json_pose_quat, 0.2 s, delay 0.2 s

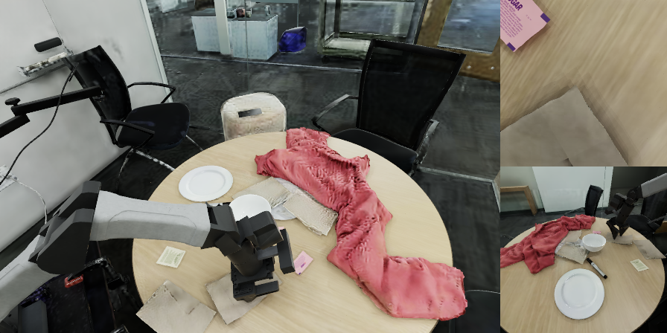R 494 -160 17, 27 -11 -96, -50 -87 -5, 67. Camera 345 -495 689, 38 68 -63, 84 -54 -8
{"arm": {"position": [0.494, -0.160, 0.017], "rotation": [0.016, 0.955, -0.258, 0.148], "gripper": 0.067}}

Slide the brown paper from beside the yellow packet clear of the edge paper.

{"arm": {"position": [0.492, -0.180, 0.024], "rotation": [0.045, 0.949, -0.273, 0.153], "gripper": 0.069}}
